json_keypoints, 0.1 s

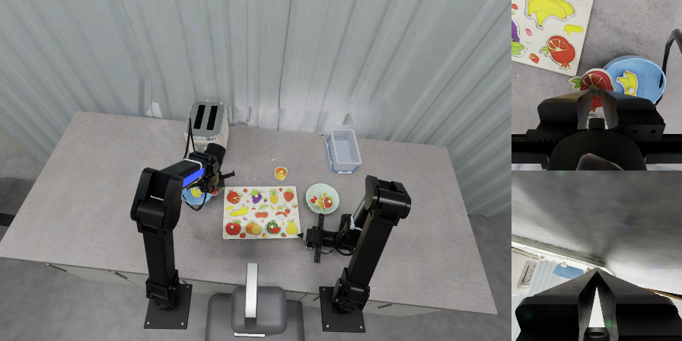R 234 -165 18, 28 79 -54, -95 14 -29, 0. L 383 167 105, 21 5 -98, -33 94 -3, 11. Camera -104 19 1037, 52 -1 -86, 2 -100 2
{"right": {"points": [200.9, -259.9, 82.7, 243.7, -165.9, 20.8, 224.8, -163.2, 15.0]}, "left": {"points": [357.9, 161.7, 221.8, 378.0, 181.9, 104.2, 388.3, 152.6, 105.0]}}

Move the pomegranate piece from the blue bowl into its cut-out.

{"right": {"points": [200.0, -262.6, 78.6, 242.2, -174.2, 8.5, 223.1, -171.8, 3.0]}, "left": {"points": [371.5, 138.9, 207.2, 378.2, 147.6, 87.3, 387.9, 130.2, 88.3]}}
